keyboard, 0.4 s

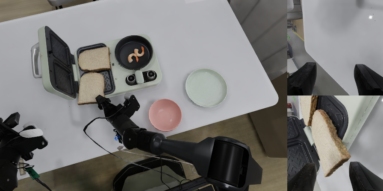R -156 663 181, -60 50 63, 32 87 -38, 41. L -387 567 87, -29 63 72, 22 77 -60, 48. Camera 763, -1 95 31, 100 1 0

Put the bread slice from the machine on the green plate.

R> a12 f15 w8
